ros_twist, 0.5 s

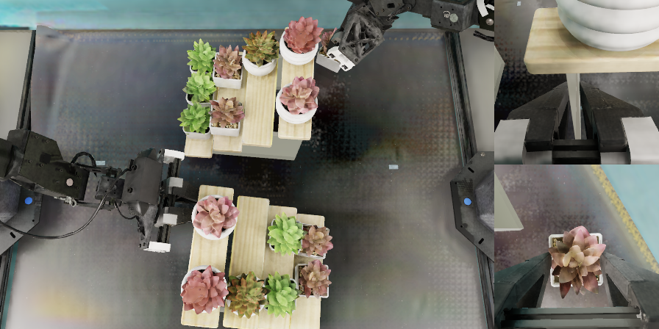R 295 -157 102, 20 37 -91, 87 -50 -1, 41. L -30 64 122, -8 -92 -39, -100 9 0, 7. Camera -166 21 811, 29 -2 -96, 1 -100 2

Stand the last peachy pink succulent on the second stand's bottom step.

right_twist: {linear: {x: -0.001, y: -0.001, z: -0.001}, angular: {x: 0.00, y: 0.00, z: 0.00}}
right_gripper: {position: 0.000}
left_twist: {linear: {x: 0.000, y: 0.000, z: 0.000}, angular: {x: 0.00, y: 0.00, z: 0.00}}
left_gripper: {position: 0.000}
